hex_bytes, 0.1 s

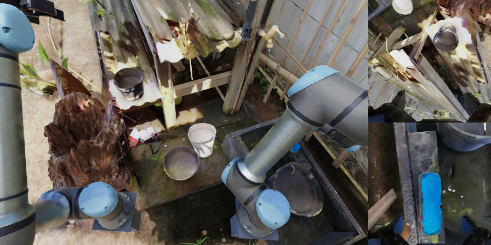R 634 996 592, -5 100 7, -97 -3 -24, 88. L -373 314 557, 32 68 65, -95 24 21, 88. Camera 1269, -1 83 55, 100 1 0

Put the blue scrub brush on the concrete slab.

8027FA84F7FF8007F2000800800800800800800000
